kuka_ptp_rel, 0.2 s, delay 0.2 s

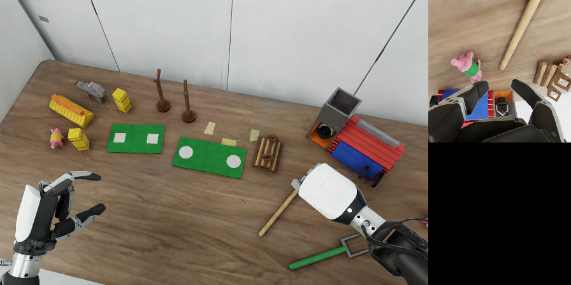R joints -39 -59 66 -3 -63 -2 -14, 463 -206 70, 55 -5 -83, 24 97 10, 29, tips -9 131 178, -6 181 173, -12 129 110, -34 125 105, -51 127 109. L joints 23 13 12 -41 23 -4 -7, 313 218 196, 50 -83 -25, 65 17 74, 50, tips 56 120 171, 51 191 164, 41 132 105, 62 129 97, 78 128 96. Camera 169 -42 764, 46 10 -88, 22 -98 0

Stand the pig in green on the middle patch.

R: PTP_REL {A1 0.77, A2 -1.18, A3 1.01, A4 0.47, A5 -7.64, A6 2.21, A7 -4.58}
R: GRIP(36.3)
L: GRIP(49.5)
